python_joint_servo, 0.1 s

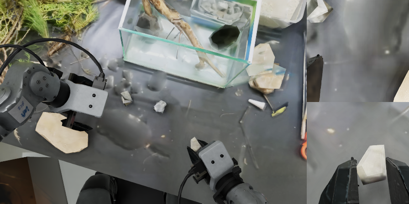R joints 30 -20 4 -49 0 41 29, 174 -121 45, 65 42 -63, 55 -84 0, 21. L joints -59 63 -60 -4 -18 17 -66, 250 94 62, -14 -49 -86, -97 26 1, 68. Camera 149 7 713, 18 -6 -98, 0 -100 6
right.servo_j([0.516, -0.350, 0.076, -0.853, 0.007, 0.715, 0.498])
right.gripper.move(0.021)
left.servo_j([-1.036, 1.108, -1.049, -0.064, -0.317, 0.303, -1.152])
left.gripper.move(0.068)

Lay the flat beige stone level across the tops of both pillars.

right.servo_j([0.407, -0.380, 0.096, -0.850, 0.012, 0.807, 0.529])
right.gripper.move(0.000)
left.servo_j([-1.010, 1.167, -1.059, -0.103, -0.294, 0.233, -1.167])
left.gripper.move(0.075)
